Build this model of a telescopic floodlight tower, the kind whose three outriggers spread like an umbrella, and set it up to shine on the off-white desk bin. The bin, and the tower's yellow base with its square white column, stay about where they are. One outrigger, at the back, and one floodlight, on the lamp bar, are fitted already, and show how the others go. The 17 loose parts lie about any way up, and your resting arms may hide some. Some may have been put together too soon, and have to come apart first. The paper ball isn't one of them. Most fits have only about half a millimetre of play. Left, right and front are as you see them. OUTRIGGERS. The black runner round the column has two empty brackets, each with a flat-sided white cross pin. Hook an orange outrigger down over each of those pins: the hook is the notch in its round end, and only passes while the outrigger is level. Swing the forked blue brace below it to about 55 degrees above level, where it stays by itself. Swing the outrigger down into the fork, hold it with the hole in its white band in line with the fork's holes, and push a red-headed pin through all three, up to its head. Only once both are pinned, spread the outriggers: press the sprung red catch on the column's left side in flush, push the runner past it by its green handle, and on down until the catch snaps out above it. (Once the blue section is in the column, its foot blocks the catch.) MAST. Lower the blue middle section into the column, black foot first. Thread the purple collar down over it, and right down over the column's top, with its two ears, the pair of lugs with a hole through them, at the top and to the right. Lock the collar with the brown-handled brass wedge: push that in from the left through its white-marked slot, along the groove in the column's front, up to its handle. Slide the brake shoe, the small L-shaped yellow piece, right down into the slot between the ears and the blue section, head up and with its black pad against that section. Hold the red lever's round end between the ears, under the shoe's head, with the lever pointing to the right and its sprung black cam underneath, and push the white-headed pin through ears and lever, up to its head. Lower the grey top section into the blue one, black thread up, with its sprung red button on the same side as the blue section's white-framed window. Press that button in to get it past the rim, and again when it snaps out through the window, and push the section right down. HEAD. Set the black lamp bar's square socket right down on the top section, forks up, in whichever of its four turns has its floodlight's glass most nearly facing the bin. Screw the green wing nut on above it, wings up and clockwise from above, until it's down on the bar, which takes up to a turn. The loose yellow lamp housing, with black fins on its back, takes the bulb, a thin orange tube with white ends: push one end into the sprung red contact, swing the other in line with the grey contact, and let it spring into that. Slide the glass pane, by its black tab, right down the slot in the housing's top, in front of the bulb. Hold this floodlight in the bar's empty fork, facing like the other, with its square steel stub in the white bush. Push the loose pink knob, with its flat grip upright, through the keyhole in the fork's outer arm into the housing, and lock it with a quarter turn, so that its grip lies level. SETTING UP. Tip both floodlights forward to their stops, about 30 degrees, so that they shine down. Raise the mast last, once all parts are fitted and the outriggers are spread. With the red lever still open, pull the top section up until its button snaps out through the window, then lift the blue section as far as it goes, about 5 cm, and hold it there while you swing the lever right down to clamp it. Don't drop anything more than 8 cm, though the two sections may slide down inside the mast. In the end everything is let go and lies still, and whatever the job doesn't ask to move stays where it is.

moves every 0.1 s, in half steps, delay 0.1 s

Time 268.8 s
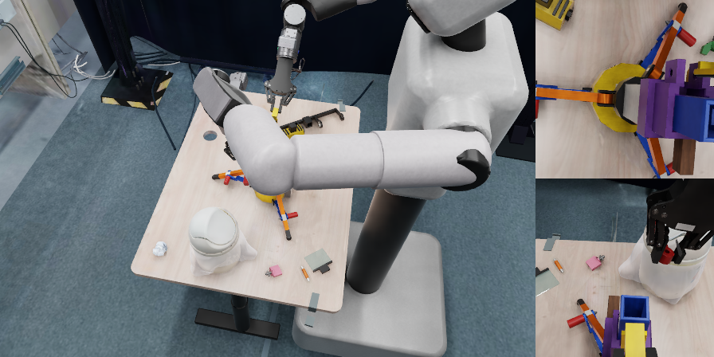C553 R507703460481551416402497520014e593644536 L490717429522597509597480489022e505623354

R499502490 L496500498
R501508492
R501512492498502498490
R500514494
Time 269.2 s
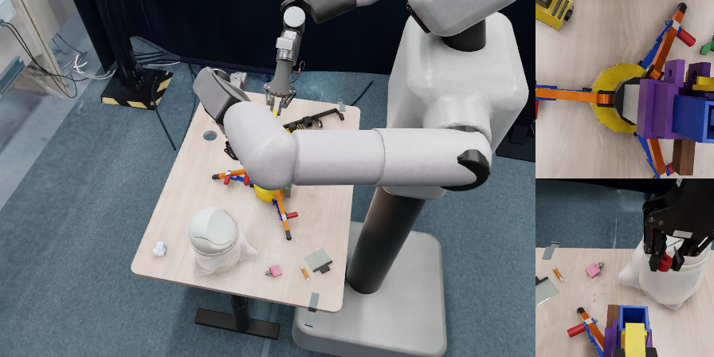C553 R507704458480551416402498522014e593645536 L489717429521597509597480488022e506621354

R502510496
R502504498 Le502488506
Le502488506
L496498498
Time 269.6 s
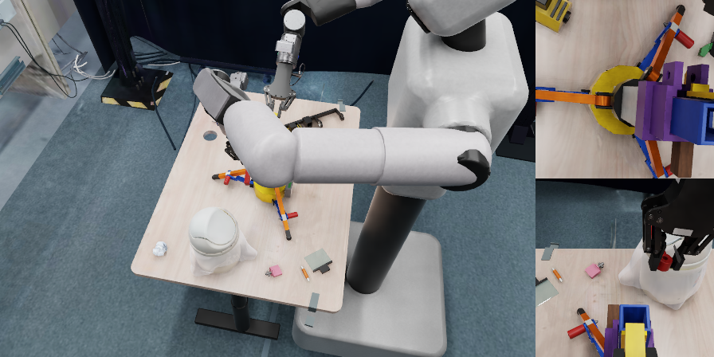C553 R507705458480551416403498522014e592645536 L489717429521597509597480488022e506620355

hold
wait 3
R500506502498500500490
R498512502496500502490
R500512500
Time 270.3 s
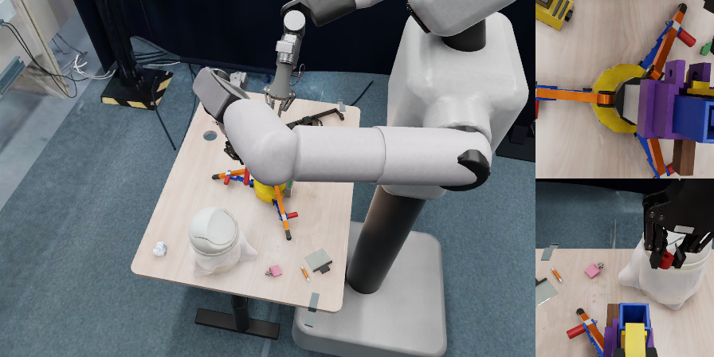C553 R507707458479549415403498522014e592646536 L489717429521597509597480489022e506620355

R500510498
R500508500
R500508500
R500508500
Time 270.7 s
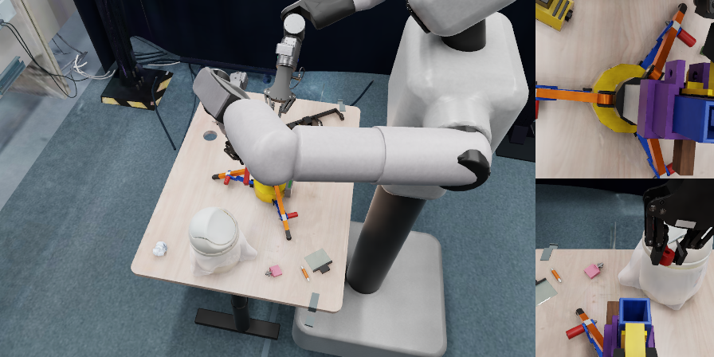C553 R507708458480549415403498522014e592647536 L489717429521597509597480489022e506620355

R500510498
R500514500
R500512500
R500512500
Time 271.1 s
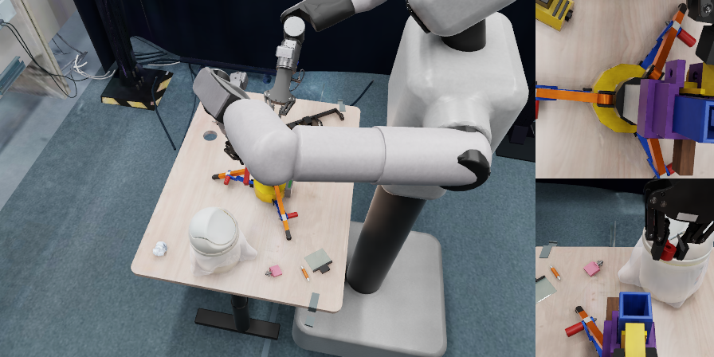C553 R507711458480549415403498522014e591648535 L489717429521597509597480489022e506620355

R500514500
R500512498
R500514498
R500514500
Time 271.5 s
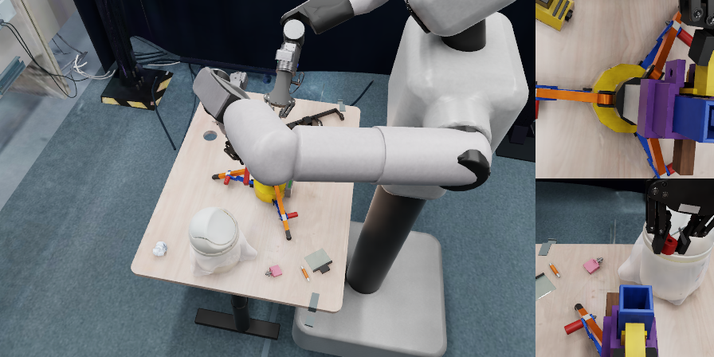C553 R507713458479549415403498522014e591649535 L489717429521597509597480489022e506620355

R500514500
R500510500
R500510498
R500508500
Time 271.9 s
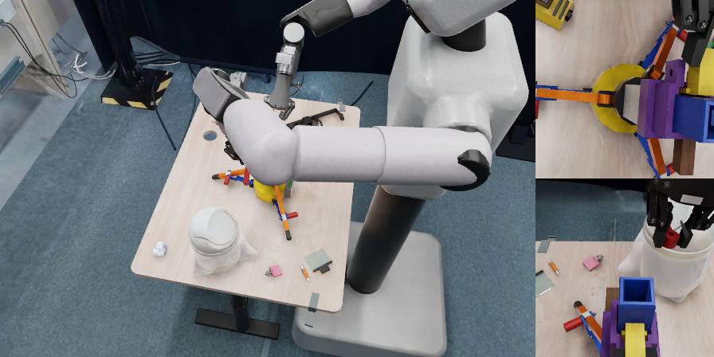C553 R507715458479549415403498522014e590650535 L489717429521597509597480489022e506620355

R500508500
R500508500
R500500500
hold
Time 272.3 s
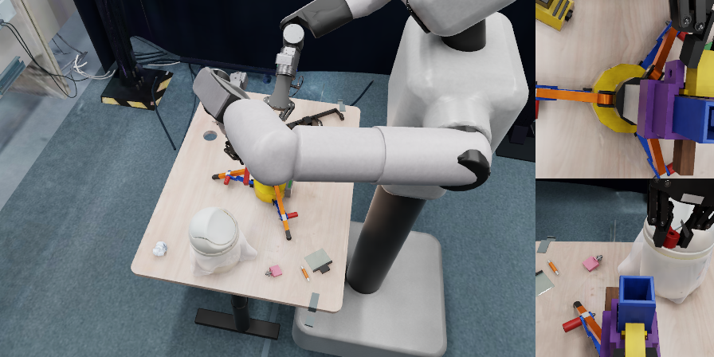C553 R506715458480548415403498522014e590650535 L489717429521597509597480489022e506620355

R500500502
hold
hold
R500500500500500500514
R500500500500500500510
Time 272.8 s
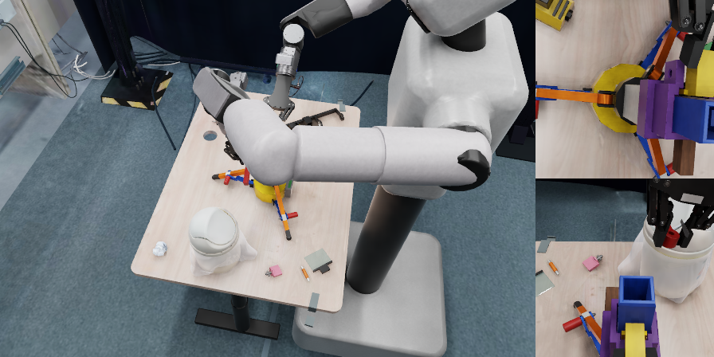C553 R506715458480548415403498522015e590650535 L489717429521597509597480489022e506620355

R500500500500500500508
hold
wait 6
R505490516 L500500500502506500490
R510480533 L500502500502510502490
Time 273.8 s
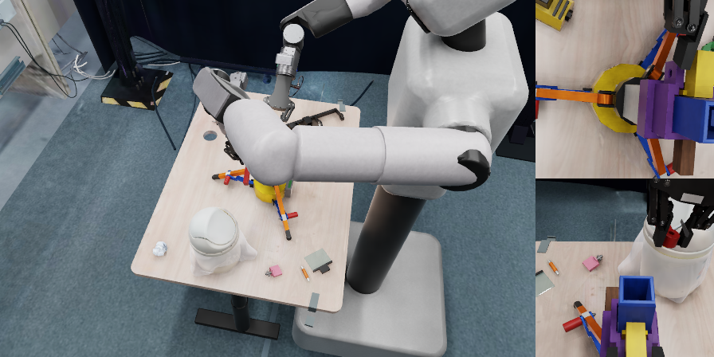C553 R507715459480549415402498522023e591649535 L489717429521597509597480487022e506619355

R505478542502508500500 L500502498504520506490
R501482540502518498500 L502502498505528508490
R493502536504528494506 L504504494505530508490
R488520531505532492506 L505506492505532508490
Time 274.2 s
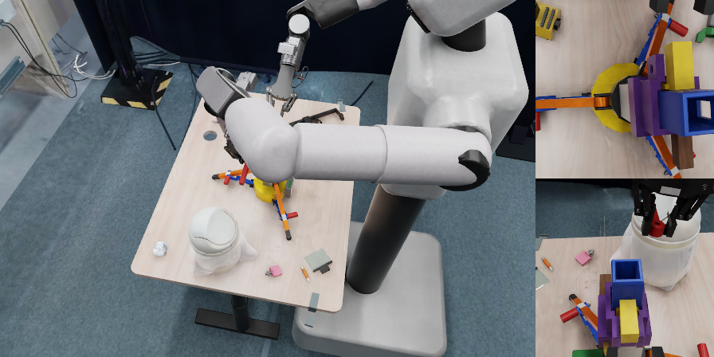C553 R506713467470551419406499534025e596645536 L489718429517598509594487469022e506618354

R483534535505534492500 L507508490505534508490
R481546543505534492500 L507510488507532509490
R492530525502520494500 L505506492504518504490
R490532527500518494500 L505506492502514504490
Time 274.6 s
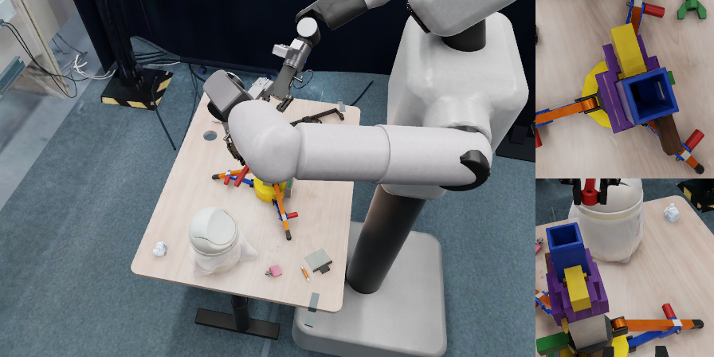C553 R503719474456554428415502553028e599643537 L489719427513599510586493450022e506616353

R477540542502524494500 L504506494504522506490
R479544541503522492500 L507508492506522506490
R477544538502520494500 L503508492506520506490e501506482
R475548544502522494500 L505508490504520506490
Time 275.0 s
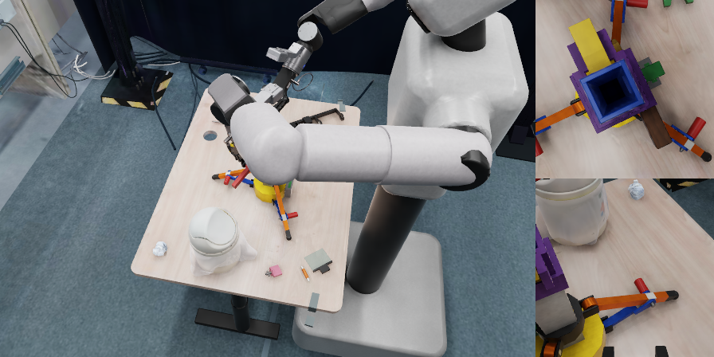C553 R497727482447557437425503566028e598645536 L489721426509599511578500437022e507615351

R475550546502524494500 L511510493504520504490
R475550546502524494500 L509510493506522504490
R475550546502524494500 L505508490506522504490
R473552546502524494500 L505508490504520506490
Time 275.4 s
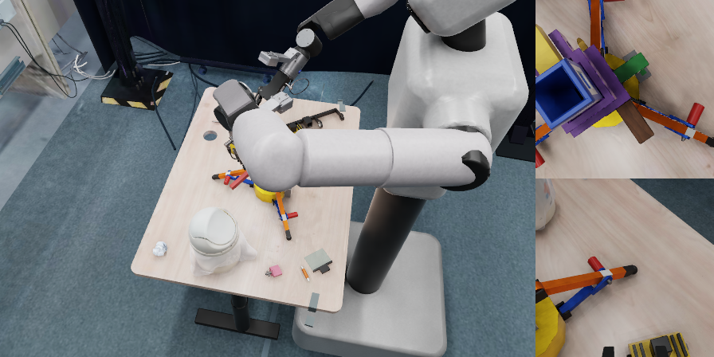C553 R492737492439560449438504578028e597649535 L491722424507599512567504426022e507616349

R484532527500512496500e497526492 L504506496502512504490
R486532527500512496500e497526492 L504506496504514502490
R475540542502522496500 L502506494506520504490
R473550546502524494500 L505508490506520506490
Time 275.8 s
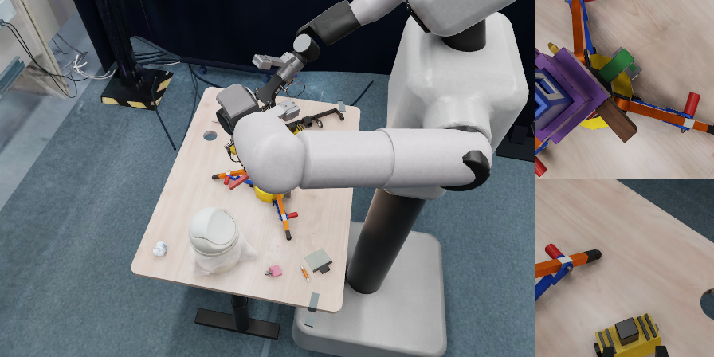C553 R488745500435563458449505586028e595654534 L491724423506599514557508418022e507615347

R482526525500514496500 L504506494504512504490e501510484
R480526529500516496500 L506506494502512502490e501512484
R471538542502522496500 L510508495504518504490
R471544544502524496500 L511510493506522504490
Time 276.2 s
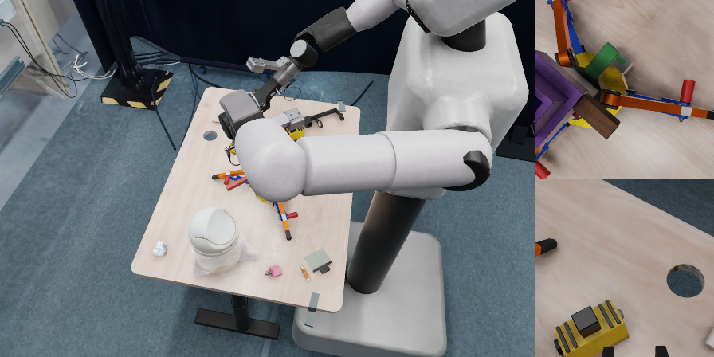C553 R483752508432566468461505592028e592659531 L491725422503599516546513412022e508616344

R473540540502526496500 L509510493506524504490
R475538538502526494500 L505508492506522506490
R478532530502520494500 L506506494504518504490
R485516517500512498500 L506504494502510502490e501514484
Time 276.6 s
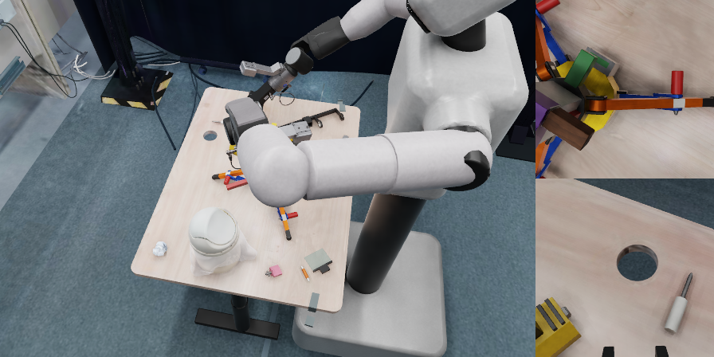C553 R479761516431570481477504597028e588664528 L492727420502598518531517406022e508616342

R485510515500514500500 L504502498504512504490e501516480
R487514519502518498500 L508506499504514502490
R489516513502516496500 L508506499504514502490
R489512509500512498500 L506504498504512502490
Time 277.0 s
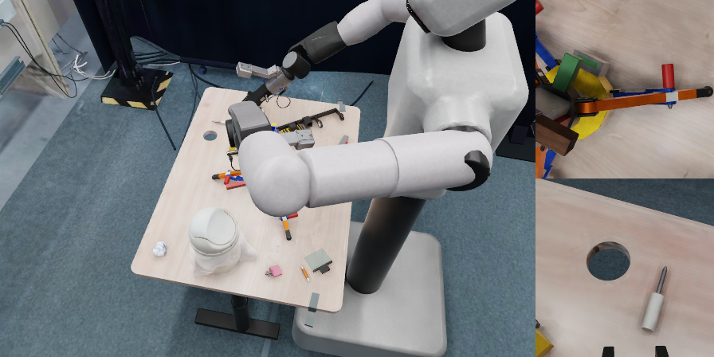C553 R477763519430571489488503599028e587666527 L492727420500598520521520404022e508618340

R491508509500510498500 L508504499504510500490
R493504508500506498500 L504502500
R494504506500512498500 L504502498502510502490e503512486
R491506509502520496500e501518488 L504504498504518504490e503514484
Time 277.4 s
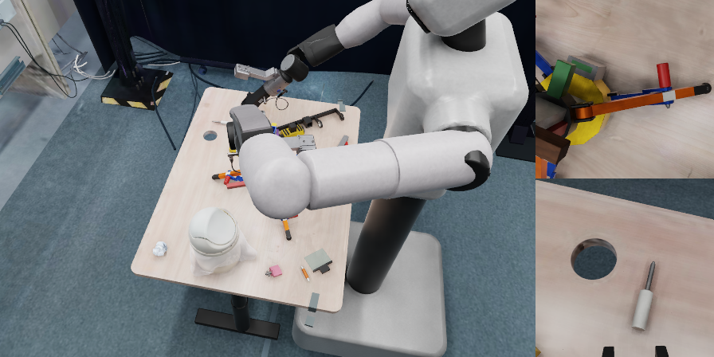C553 R476765522431572496495502600028e586668525 L492728419499598521514521403022e509618339

R492508503502522496500 L510504499506520504490
R494504498500514498500 L508502501504512502490
R496500494 L506504498504518502490
R496498498 L504502500507528509490
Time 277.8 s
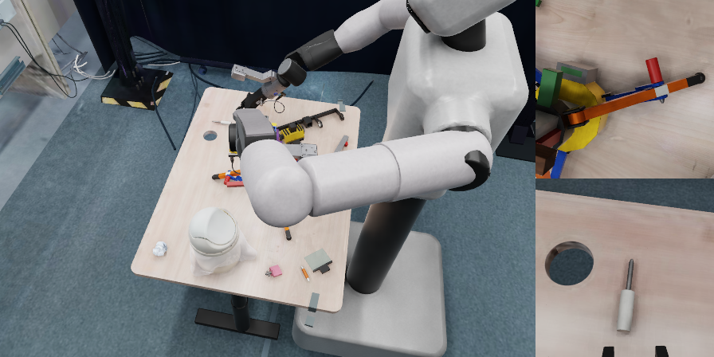C553 R475766523433574503505500600028e585670524 L493728419499597524499524403022e509619337

R496498498 L502502496504516504490
R498498498 L506500498e503510490
Le501510492
R498496500
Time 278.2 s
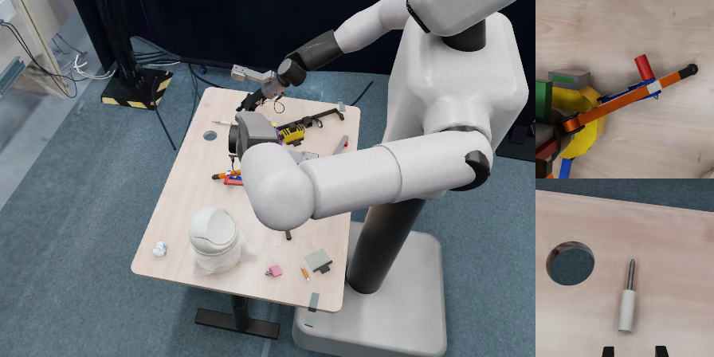C553 R475767522433574503505500600028e585671523 L493728418499597525492525404022e509620336

R496498500
R498498500
hold
R498498500
R498498500
R498498500
hold
R494502500498502496500
R492506497499504492500
R484508495499506488500
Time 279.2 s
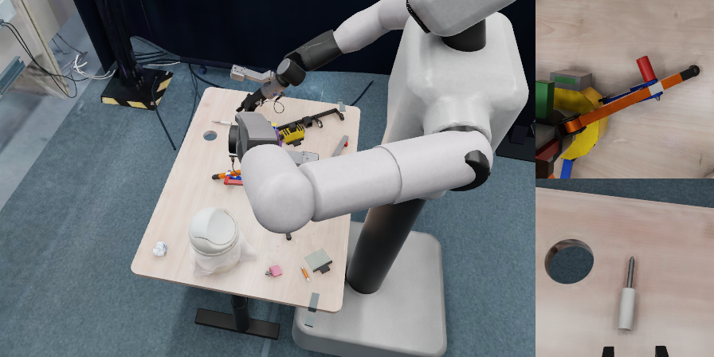C553 R475767522435576504507501600028e583671522 L493728419499597526492525404022e509620335

R480512495497508482500
R476512494497508482500
R474510494499508484500
R478514494499506486500
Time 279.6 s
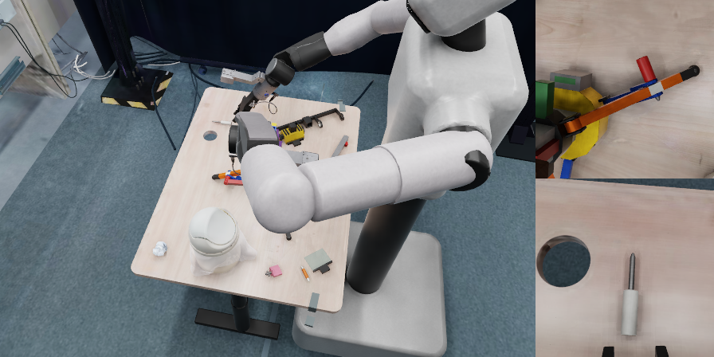C553 R472770521445583506512501599028e577672519 L493728419499597526492525404022e509620335

R478516494499504488500
R482520499501504492500
R484516499
R490514497500500498500
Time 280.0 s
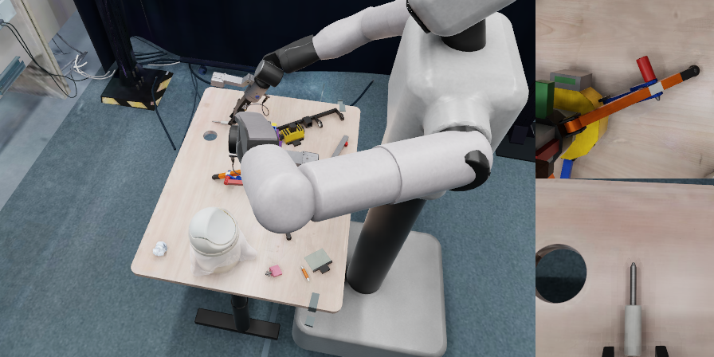C553 R468774521451587507516501599028e569674514 L493728419499597526492525404022e509620335

R492512499
R492514501
R492514501
R494510500
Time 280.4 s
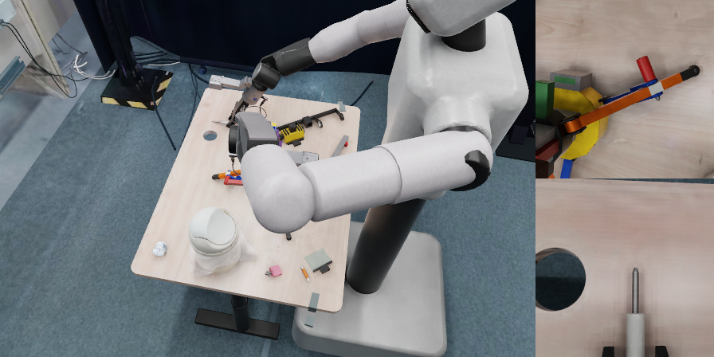C553 R467777521452587507516501599028e567675512 L493728419499597526492525404022e509620335

R498506500500500500486
R500504500500500500486
R500502500502498498482
R500502498500498498489
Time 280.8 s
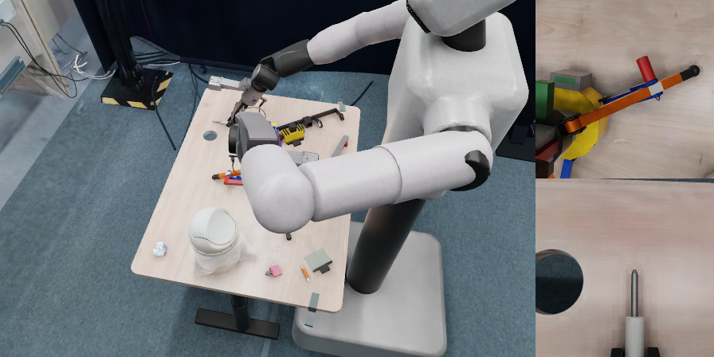C553 R467778521452587507516501599012e566675511 L493728419499597526492525404022e509620335

R500502500500500500494
R500502502502500500494
R500500500500500500494
hold
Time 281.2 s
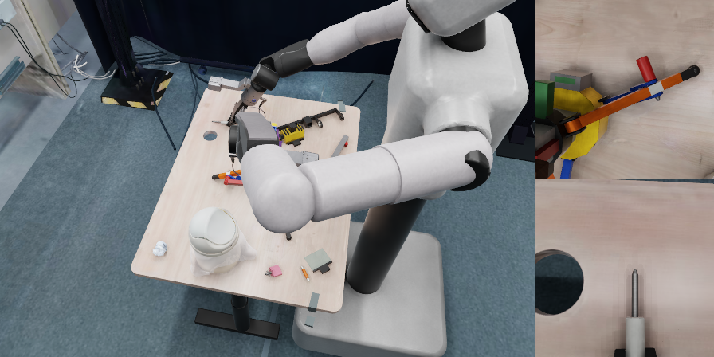C553 R466778521452588507516501599012e566675511 L493728419499597526492525404022e509620335

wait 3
R500480500 L500500498500506502490
R498460500 L500502498502512504490
R500454500500488502490 L504504496502520506490
R504460498500476502490 L509506493500526506490
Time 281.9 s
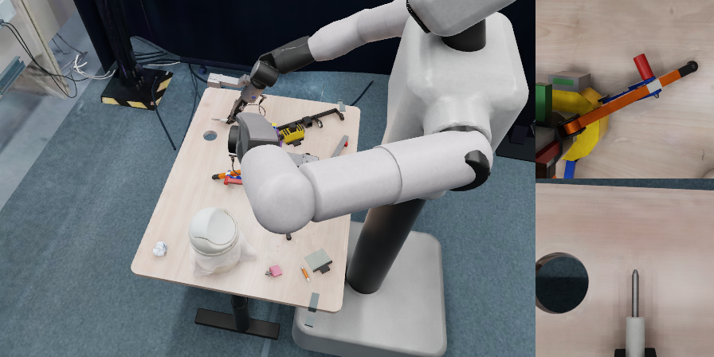C553 R466772520452587504512502599012e568673514 L493729418499596527483526405022e510620335

R520472499502470500490 L515510489497530508490
R531478494502464500490 L517514487499532510490e503514490
R545476487502462500490 L525518486499534508490e503520484
R553472486502464500490 L529522484500532506490
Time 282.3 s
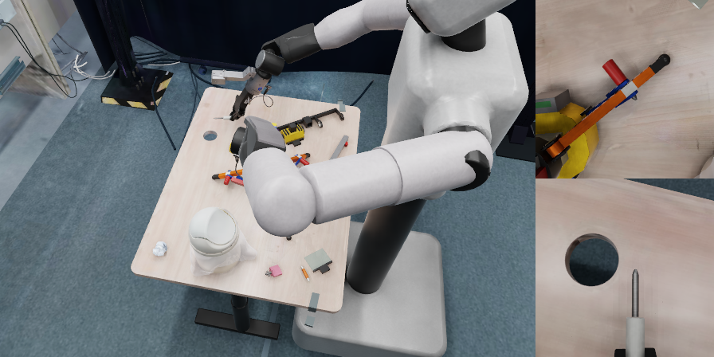C553 R472767518452587493487501599012e574667522 L496732416498597526459523412022e510621334

R560470480502466502490 L531522484500530506490
R564472479502468500490 L532524480500528506490
R551482482500476498490 L525518484500522504490
R548482479500478500490 L525518484498520502490e507522482
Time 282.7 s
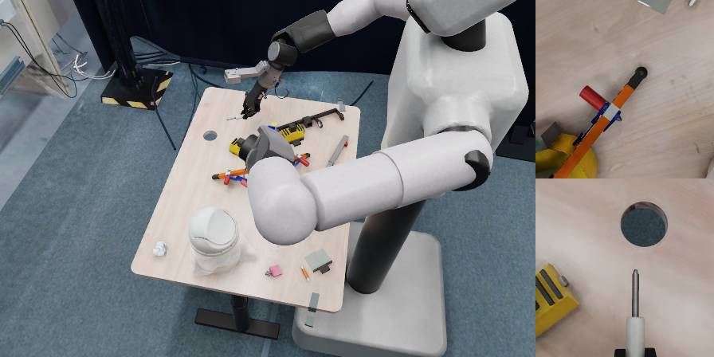C553 R483761513454587482466501594012e582660529 L501735413499596526442521421022e511624331

R556478472500474502490 L525518482500522504490e508526479
R560478472500474500490 L527520484500520504490
R560478472502476498490 L527518486500520504490
R561478466502476500490e541476515 L527520484500522504490
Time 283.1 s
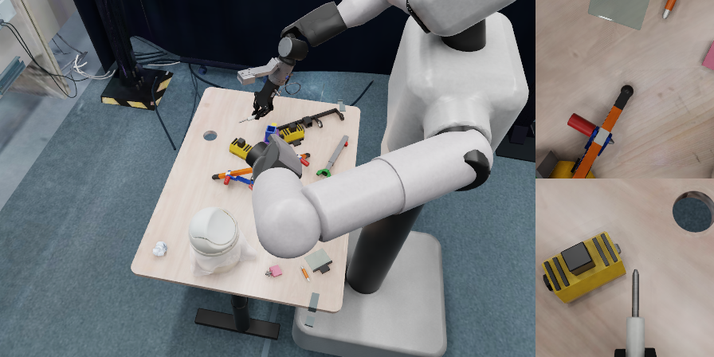C553 R494756508458587475450501587012e589654533 L504739410498596526429517431022e512627328

R563478463500476500490e541476513 L527520482500522504490e507520482
R538486479498486500490 L519512489500512502490e507522484
R536488477500486500490 L521510493500512502490
R547482465500480502490 L519512491500520504490
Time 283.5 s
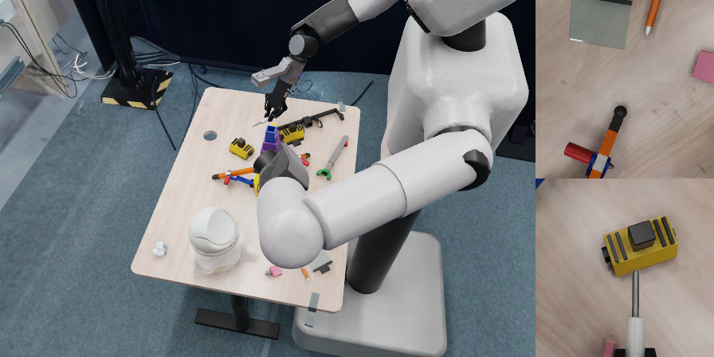C553 R503753502461587469439501579012e595649535 L508742407498597526421514441022e513629326

R561482456500476500490 L525518486500522504490
R542492475500486498490 L517512489500514502490e507518486
R538492471500486500490 L519510491500514502490e509520485
R547488459500480500490 L517510493500518504490
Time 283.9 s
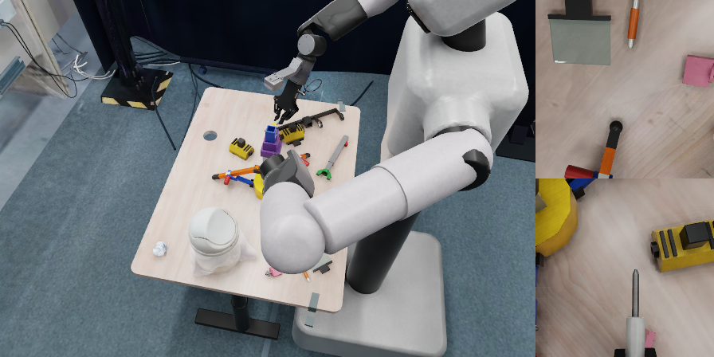C553 R511750496465587465430501572012e598646536 L510744405499597526414512450022e513631325

R558488450500476500490 L523514490500520504490
R536494471500486500490 L517510491500514502490
R537496467500486498490 L515508493500514502490
R544496453500480500490 L511508493500520504490e507514490
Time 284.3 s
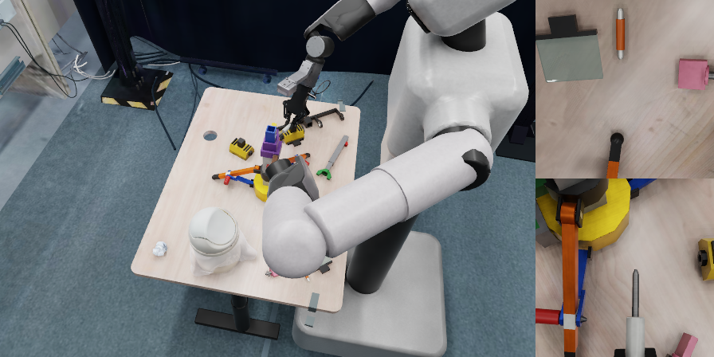C553 R520748487470587461421500561012e601642537 L513747403499597526408509462022e514632324

R554496442498476500490 L515508493500522504490e507516488
R535498464498486500490 L512504499502512502490
R531500462500486500490 L510502499500512502490
R538502449500482500490 L508504499500518504490
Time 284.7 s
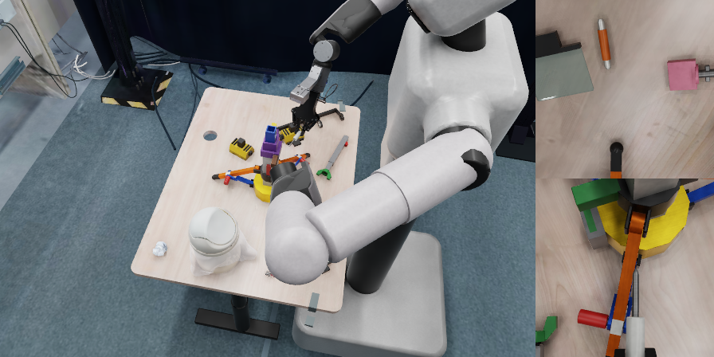C553 R528747479475587457414500550012e602642537 L514748402499597526404506473022e515634323

R547504435498478498490 L508504497500522506490
R529504458500486500490 L506500498500514504490e504508494
R523506456500486500490 L504498500e507514488
R528510444500482500490 L506500504
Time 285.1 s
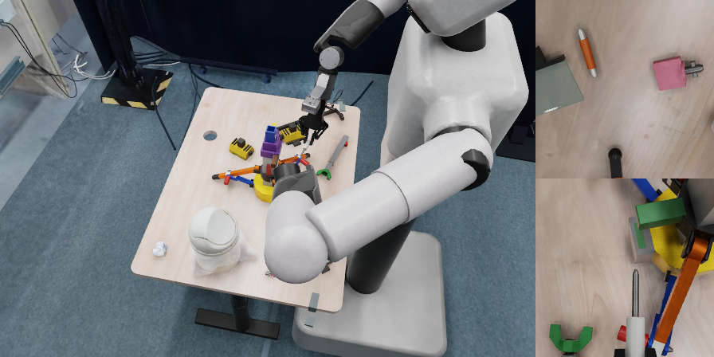C553 R534748470480587455408500540012e601644537 L515748401499597525402503483022e515634323

R535512428498478498490 L504500502
R525508454498486498490e496526494
R518510451498486500490e495534492
R518518441500484502490
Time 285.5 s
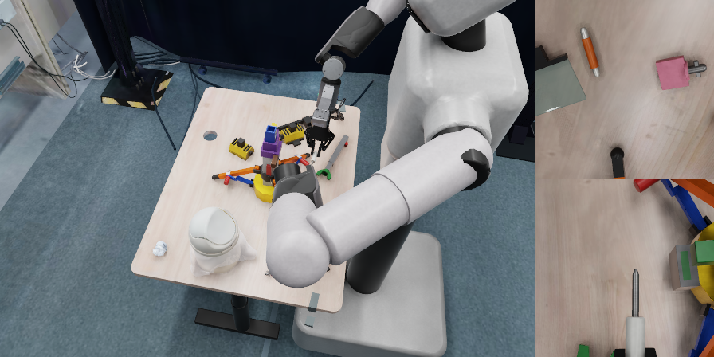C553 R539750459486587453404500529012e599649535 L515748401499597525402504483022e515635322

R524520426498480500490
R518512451498488498490 Le505510492
R510516453498488500490 Le507510492
R506526444500484500490 L504500502
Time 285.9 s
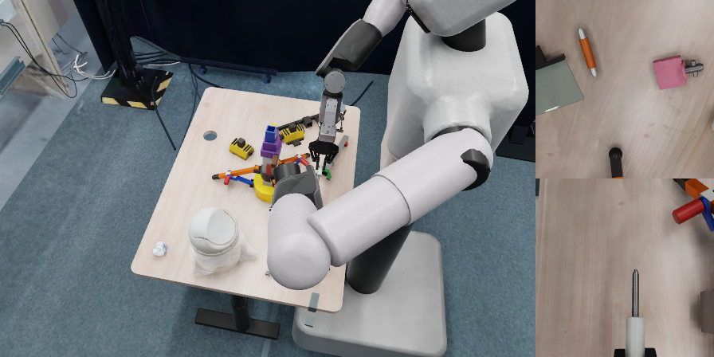C553 R542754448491587451402500518012e595657532 L515748401499597525402503483022e516636322

R511530429498482500490 L504500502
R505518456500490500490
R503520458500490500490
R498530446500486502490
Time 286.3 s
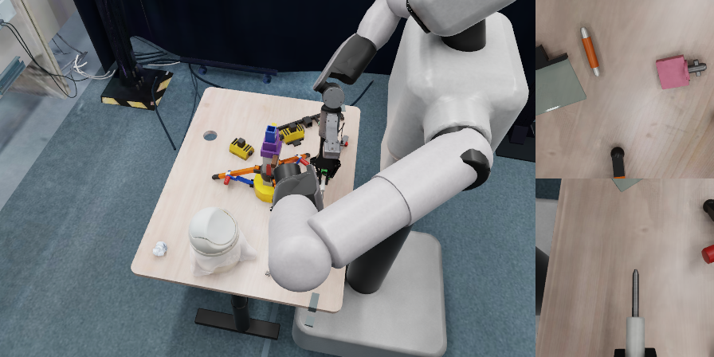C553 R543758438496587451400500509012e589665528 L515748401499597526402504483022e516636322

R501534430498482500490
R501522458500490500490
R495524462500492500490e482536469
R493532457500488500490e479540460
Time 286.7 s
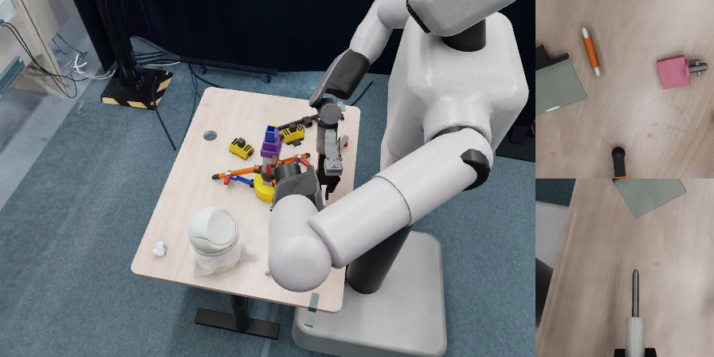C553 R543764428500587451400500500012e583672521 L516748401499597526402504483022e516636322

R494530447498490500490
R495522462500492500490
R500524478
R497526490
